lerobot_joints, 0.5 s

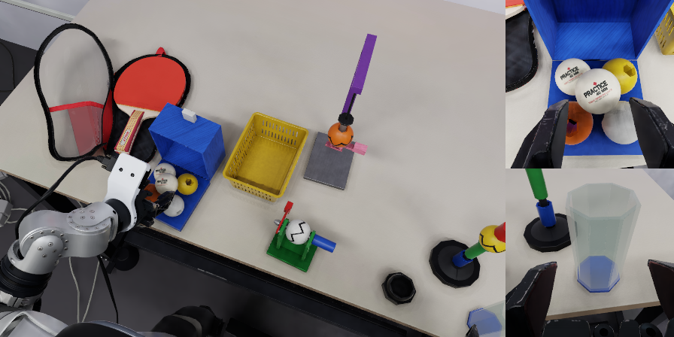R joints 14 -35 -38 -6 24 34 31, 276 -355 63, 93 -3 -35, -4 -100 -1, 71. L joints 1 45 18 -33 -82 70 39, 271 217 66, 78 -2 -63, -1 -100 1, 47. Camera 74 -59 687, 43 21 -88, 44 -90 0
{"right_j1.pos": 13.7, "right_j2.pos": -35.1, "right_j3.pos": -38.3, "right_j4.pos": -6.4, "right_j5.pos": 23.6, "right_j6.pos": 33.8, "right_j7.pos": 30.6, "right_grip.pos": 84, "left_j1.pos": 1.4, "left_j2.pos": 44.5, "left_j3.pos": 18.0, "left_j4.pos": -33.3, "left_j5.pos": -82.2, "left_j6.pos": 70.3, "left_j7.pos": 39.3, "left_grip.pos": 55}

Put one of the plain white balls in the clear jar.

{"right_j1.pos": 6.3, "right_j2.pos": -37.3, "right_j3.pos": -34.5, "right_j4.pos": 1.3, "right_j5.pos": 21.3, "right_j6.pos": 32.2, "right_j7.pos": 30.9, "right_grip.pos": 83, "left_j1.pos": -1.3, "left_j2.pos": 43.3, "left_j3.pos": 13.0, "left_j4.pos": -28.4, "left_j5.pos": -73.0, "left_j6.pos": 67.2, "left_j7.pos": 33.0, "left_grip.pos": 56}
